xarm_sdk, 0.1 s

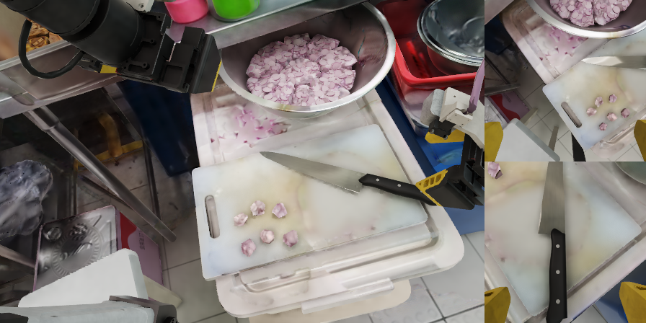R 375 -44 109, 0 69 -72, 100 1 1, 81. L 276 276 300, 44 0 -90, 1 -100 0, 94. Camera 51 26 561, 43 35 -83, 41 -90 -17
right.set_servo_cartesian([374.6, -43.7, 109.5, 178.9, -43.6, 91.6])
right.set_gripper_position(727)
left.set_servo_cartesian([275.7, 276.0, 299.9, 179.8, -25.8, 0.7])
left.set_gripper_position(850)

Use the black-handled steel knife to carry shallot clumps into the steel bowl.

right.set_servo_cartesian([370.8, -41.9, 109.4, 180.5, -44.5, 90.6])
right.set_gripper_position(721)
